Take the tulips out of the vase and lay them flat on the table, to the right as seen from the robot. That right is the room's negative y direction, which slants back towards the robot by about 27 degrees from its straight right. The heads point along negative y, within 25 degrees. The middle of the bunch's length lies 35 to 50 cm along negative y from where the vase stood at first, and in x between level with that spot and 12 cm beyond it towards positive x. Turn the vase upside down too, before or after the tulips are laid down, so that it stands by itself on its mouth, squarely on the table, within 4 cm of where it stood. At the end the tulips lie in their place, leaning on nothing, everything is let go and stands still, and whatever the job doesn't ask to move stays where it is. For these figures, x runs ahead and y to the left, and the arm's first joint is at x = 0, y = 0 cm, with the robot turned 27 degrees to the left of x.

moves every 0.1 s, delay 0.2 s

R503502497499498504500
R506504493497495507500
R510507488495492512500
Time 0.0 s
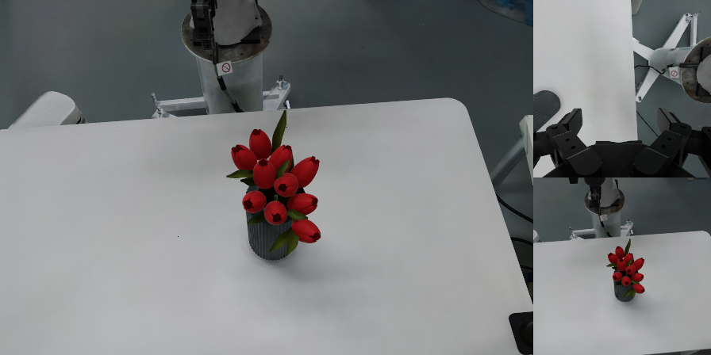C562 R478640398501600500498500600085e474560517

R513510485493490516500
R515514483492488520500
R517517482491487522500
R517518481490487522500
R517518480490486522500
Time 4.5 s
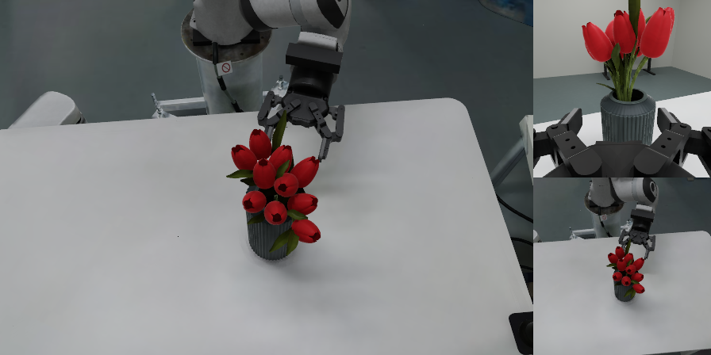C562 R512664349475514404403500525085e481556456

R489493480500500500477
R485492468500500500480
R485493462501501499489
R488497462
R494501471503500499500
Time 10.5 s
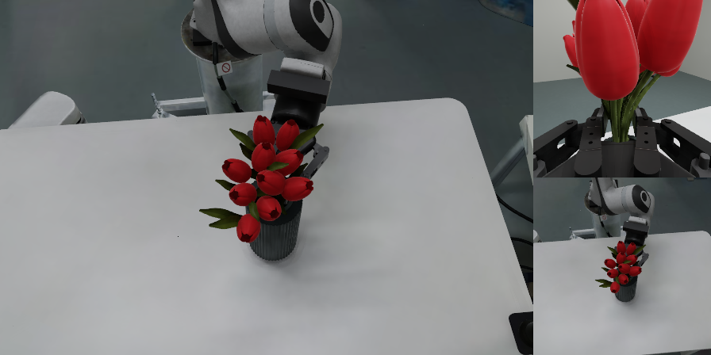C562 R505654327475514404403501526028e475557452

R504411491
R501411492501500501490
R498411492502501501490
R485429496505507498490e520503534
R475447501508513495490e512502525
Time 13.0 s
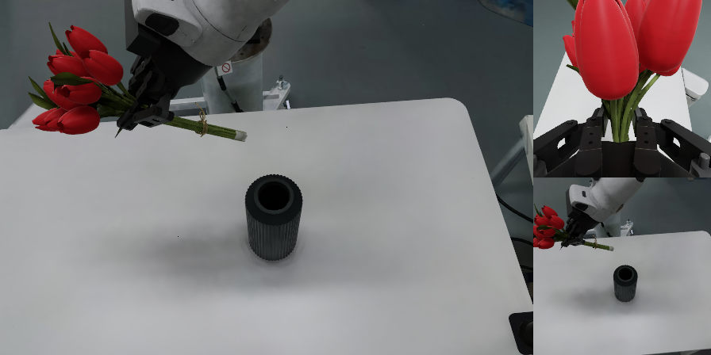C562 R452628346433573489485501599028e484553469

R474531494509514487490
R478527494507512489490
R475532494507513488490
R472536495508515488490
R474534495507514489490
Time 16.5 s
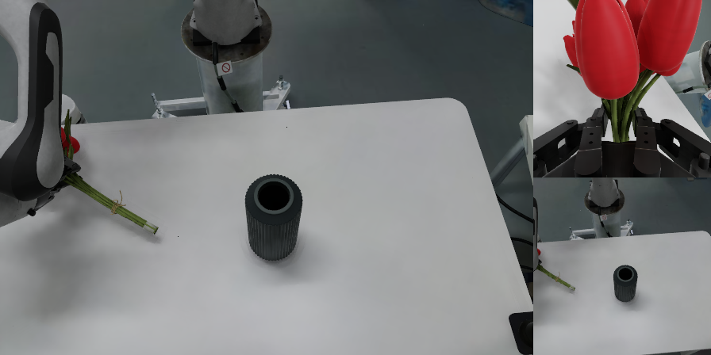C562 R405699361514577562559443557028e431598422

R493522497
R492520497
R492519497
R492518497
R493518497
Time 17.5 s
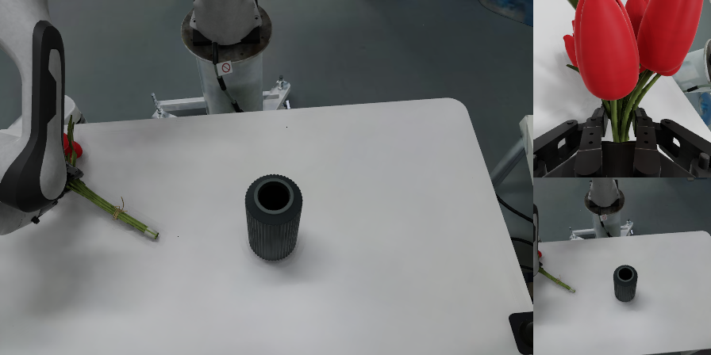C562 R404705361515576563560442555027e430603420

hold
hold
hold
hold
R500501501500500500540
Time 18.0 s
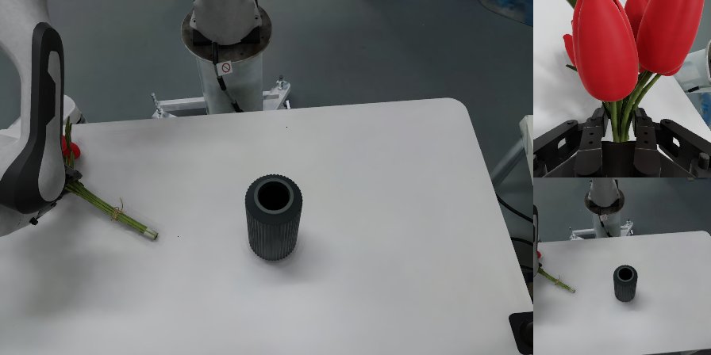C562 R403705360515576563559442556027e430604419

R500501501500500500540
R500501501500500500540
R500500502500500500540
R501498501500500500540
R501498501500500500533
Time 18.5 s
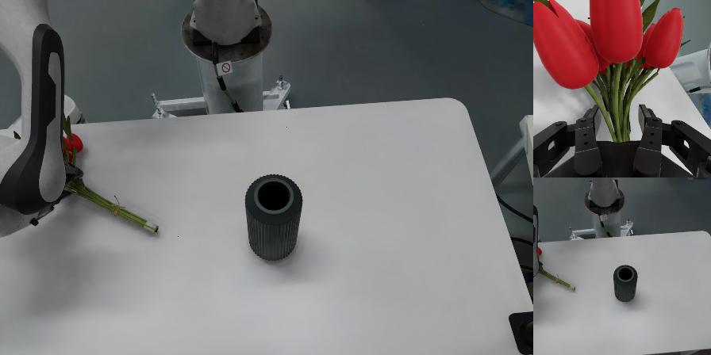C562 R403706360515576563558442556048e430604419

R501498501500500500525
R501498501500500500516
R501498501500500500508
R501498501
R501498501
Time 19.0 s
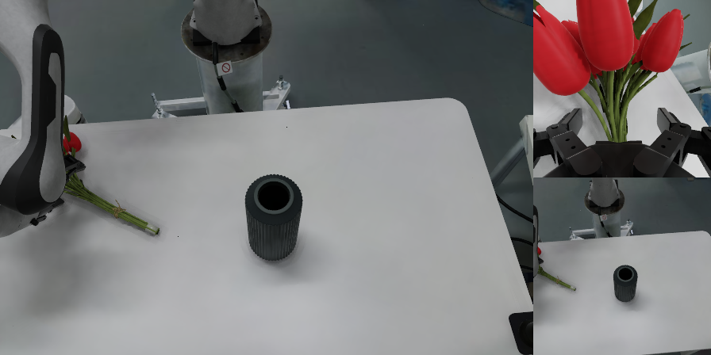C562 R403706360515576563558442556085e430604419

R501498501
R501498501
R501498501
R501498501
R501499501
R501499501
R501500502
R501500502
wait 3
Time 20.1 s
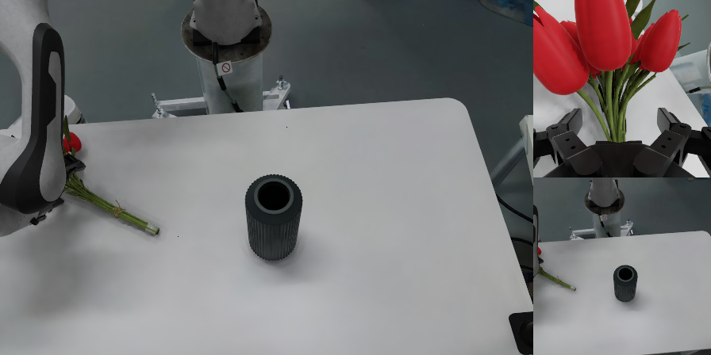C562 R403705360515576563558442557085e430604419

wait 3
R499489495
R498478491
R497462485
R496449480
R510443482499495504500
R525443486498490508500
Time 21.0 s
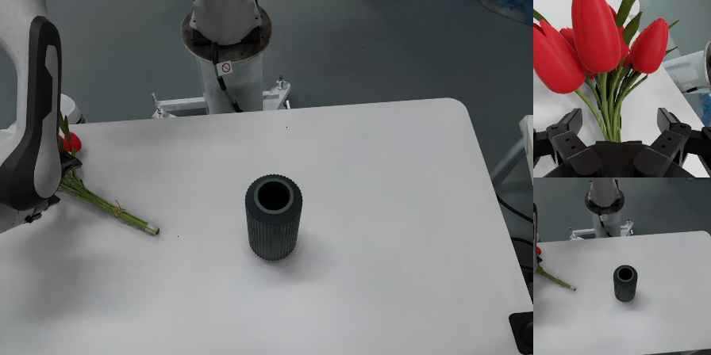C562 R402700359515577562559442557085e431601420

R539455496498486511500
R546466507498485513500
R544479514498486514500
R542487520497487514500
R540491523496487514500
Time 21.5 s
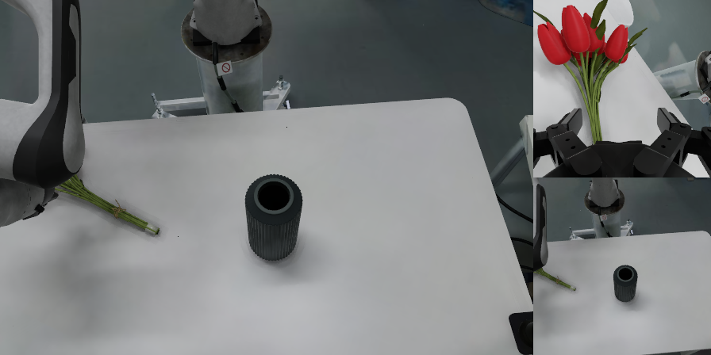C562 R412682353500580560555450567085e439589422

R536492523496488514500
R537490522496488514500e539459527
R539489521495488515500e541462527
R537489518495488514500
R537488517494488514500
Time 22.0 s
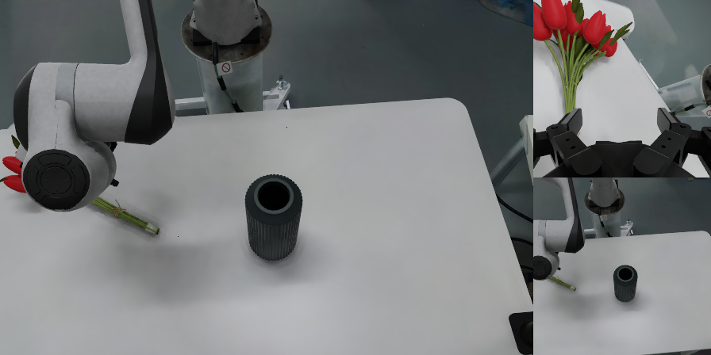C562 R428679359477580555549461578085e450574431

R538487516493488514500
R536488514493489513500
R538487514493488514500
R539487513493488514500
R537487511493488513500
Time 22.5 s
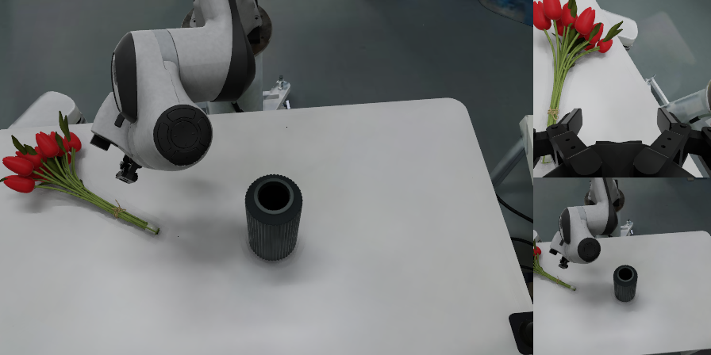C562 R444675365456578545540472587085e462565439

R539487511493488512500
R539486510493487512500
R537487509493488512500
R539486508492488512500
R541486508492488512500
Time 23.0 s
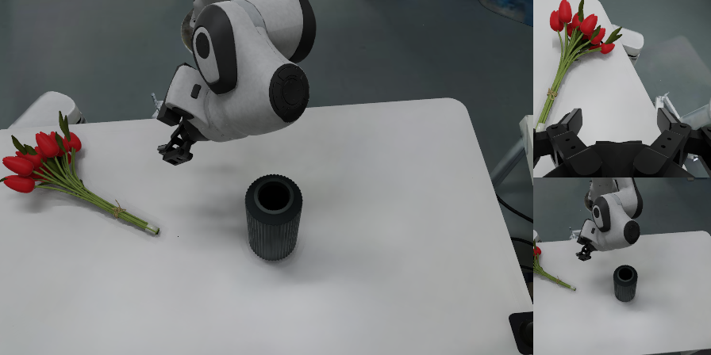C562 R459672371437571532527482595085e472559446

R540486508493489512500
R541485509493488512500
R542483509494488513500
R539483508494489513500
R541484506493489513500
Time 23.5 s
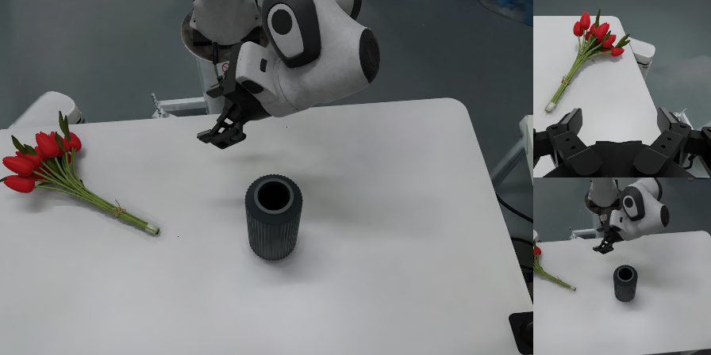C562 R474669375423563514511491599085e480557451

R544486505493488513500
R539489503494489512500
R543494500494489512500
R546499497494488513500
R539502495495491511500
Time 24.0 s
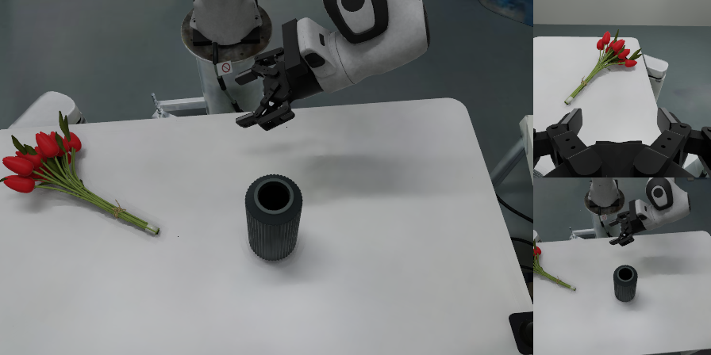C562 R489665379413549495493498600085e485557452

R542509490495490511500e518522459
R545512484495489512500e523529453
R539512483496492510500
R536519477496493510500
R533525471496493510500
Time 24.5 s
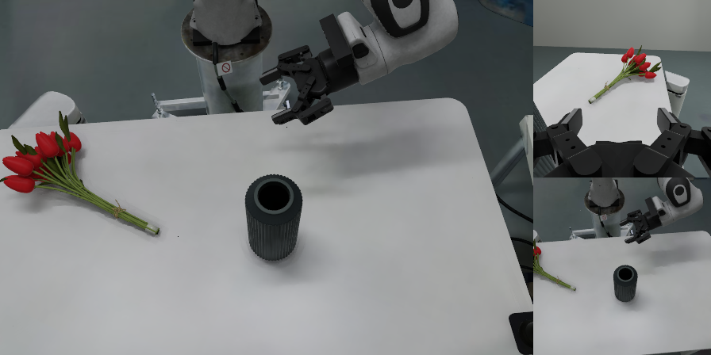C562 R502665379410534474473502596085e490561445

R530528468495494510500
R526534466496495510500
R524537464496495509500
R521538462496496509500
R520538461495496509500
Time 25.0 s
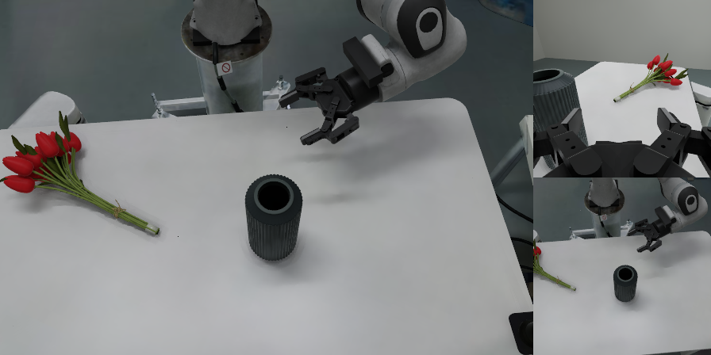C562 R512672370412522459458502591085e497571433

R520537461495496510500
R519535464495496510500
R515528472495498508500
R513524476496499507500
R511519478496500507500
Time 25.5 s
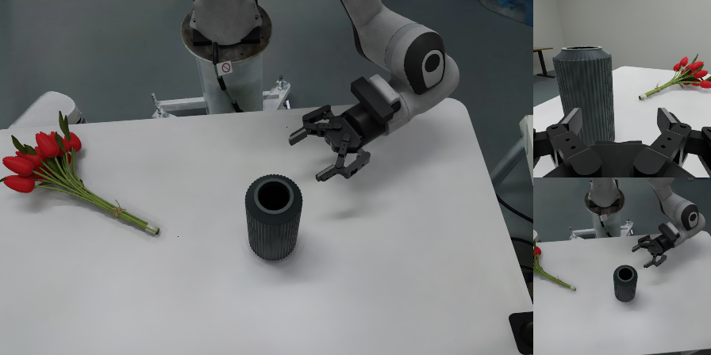C562 R518685358416512448447501585085e504585422

R510516479496500506500
R509514481496501506500
R508512483497501506500
R507510485497501506500
R506509486497501506500
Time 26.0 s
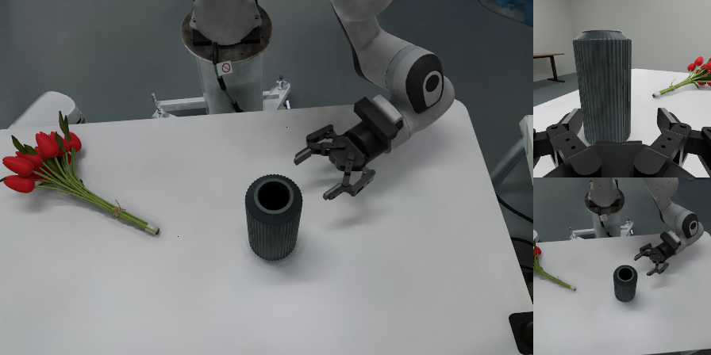C562 R521691352418507443443501582085e508593418

R506508487498501506500
R505508487498502506500
R505508488498502506500
R504506490498502505500e516518499
R503504492498503505500e515516500
